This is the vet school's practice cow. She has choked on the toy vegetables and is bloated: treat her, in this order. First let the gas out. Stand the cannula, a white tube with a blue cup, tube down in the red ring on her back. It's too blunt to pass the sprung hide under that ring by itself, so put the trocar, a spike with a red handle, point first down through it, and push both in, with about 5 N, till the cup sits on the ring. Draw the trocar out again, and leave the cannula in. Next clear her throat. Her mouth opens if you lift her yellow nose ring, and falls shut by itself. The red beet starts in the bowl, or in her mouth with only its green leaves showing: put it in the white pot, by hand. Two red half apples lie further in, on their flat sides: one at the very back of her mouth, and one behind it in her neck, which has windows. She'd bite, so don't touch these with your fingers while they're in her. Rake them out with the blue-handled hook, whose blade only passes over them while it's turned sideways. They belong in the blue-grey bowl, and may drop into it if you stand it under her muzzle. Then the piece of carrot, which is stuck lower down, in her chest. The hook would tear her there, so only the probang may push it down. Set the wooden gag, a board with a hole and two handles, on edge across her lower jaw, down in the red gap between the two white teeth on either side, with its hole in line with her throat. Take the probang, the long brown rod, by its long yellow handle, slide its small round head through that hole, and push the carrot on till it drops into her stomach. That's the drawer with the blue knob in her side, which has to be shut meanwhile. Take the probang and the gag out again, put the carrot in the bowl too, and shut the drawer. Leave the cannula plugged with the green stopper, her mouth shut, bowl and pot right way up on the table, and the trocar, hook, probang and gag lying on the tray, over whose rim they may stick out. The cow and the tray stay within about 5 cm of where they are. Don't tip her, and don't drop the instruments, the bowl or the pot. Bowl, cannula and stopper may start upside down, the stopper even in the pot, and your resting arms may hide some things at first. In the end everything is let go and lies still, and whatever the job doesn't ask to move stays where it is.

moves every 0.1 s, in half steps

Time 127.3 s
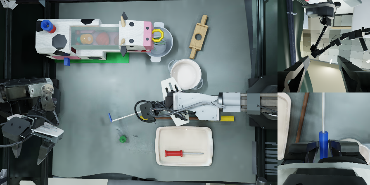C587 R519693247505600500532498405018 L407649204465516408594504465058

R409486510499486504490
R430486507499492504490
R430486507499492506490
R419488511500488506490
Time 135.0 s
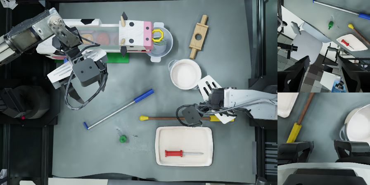C587 R552688249505600500551497414040 L457646251519567428577535553058

R537492499 L548486555520476503500
R520494501 L550486556520476503500
R508496502 L555484561522474503500
R504498501 L545484550520480501500
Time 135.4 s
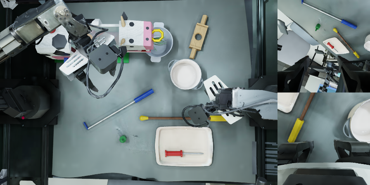C587 R555687249505600500551498414040 L466645260525575439566533567058

L547484553520478501500
L551484558522474503500
L546484548520478501500
L548482549520478501500
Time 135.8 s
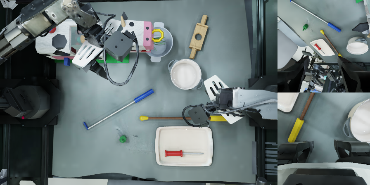C587 R555687249505600500551498414040 L473645269529582450554529579058

L554482555522476501500
L546482548521480499500
L547482551521478499500
L552482556522474501500
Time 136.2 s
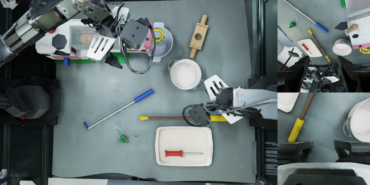C587 R555687249505600500550497414040 L481646278531588463540524589058

L544482548521478499500
L548484549523478499500
L554486557525474500500
L544484546521478497500
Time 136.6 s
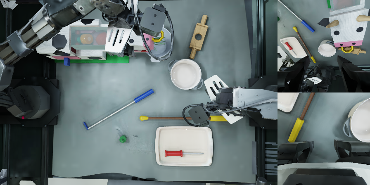C587 R555687249505600500550497414040 L488648287531592477525516596058

L547492545521478497500
L551496552523476498500
L547494545521478497500
L543500535520484495500
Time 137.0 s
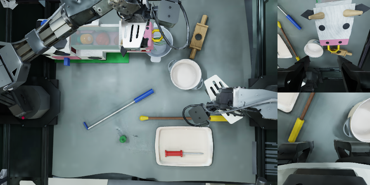C587 R555687249505600500550497414040 L496652294530595490511507599058

L540506531516486494500
L536508528516488496500
L530498520514490495500
L522496512510496494500
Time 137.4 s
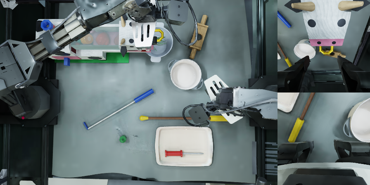C587 R555687249505600500550497414040 L500658298529596497504502600058

L519492507508498492500
L516490504506500491500
L510492500506500493500
L507496498505500495500
